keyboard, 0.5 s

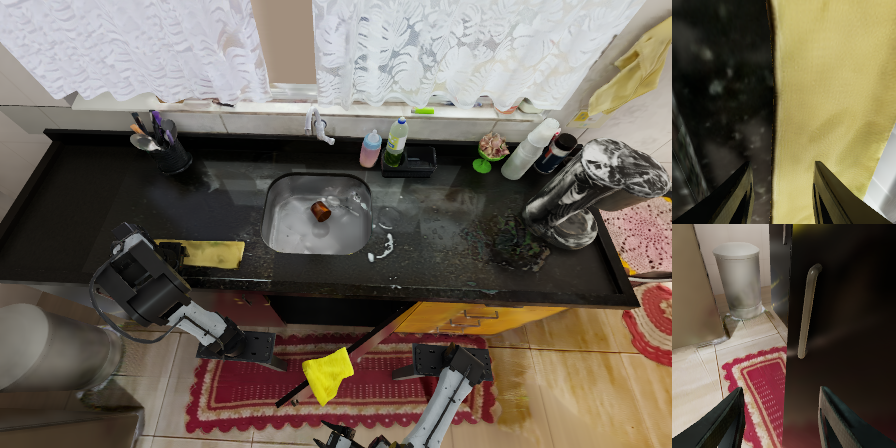R -42 1109 -110, -86 27 44, 44 -3 90, 48. L -473 894 353, 8 96 28, 2 -28 96, 39. Camera 919, 0 88 48, 100 0 0

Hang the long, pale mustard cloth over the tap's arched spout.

L> s1 x39
